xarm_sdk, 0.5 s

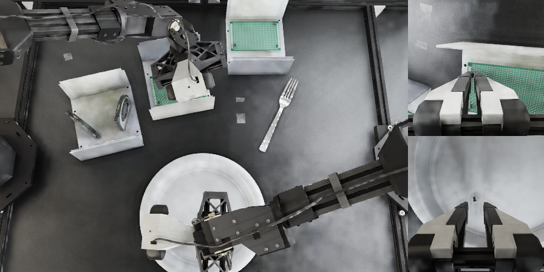R -143 -13 31, 1 0 -100, 100 -3 1, 19. L 175 13 31, -18 -27 -95, -25 94 -22, 3. Camera -161 11 788, 29 -1 -96, 0 -100 1
right.set_servo_cartesian([-142.9, -13.3, 31.3, 179.5, 0.0, 88.5])
right.set_gripper_position(246)
left.set_servo_cartesian([174.5, 13.4, 30.6, -166.9, -13.9, -168.1])
left.set_gripper_position(42)

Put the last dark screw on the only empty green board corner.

right.set_servo_cartesian([-144.6, -14.7, 17.5, 179.5, 0.0, 88.3])
right.set_gripper_position(253)
left.set_servo_cartesian([173.7, 13.1, 21.4, -166.9, -14.0, -168.1])
left.set_gripper_position(0)
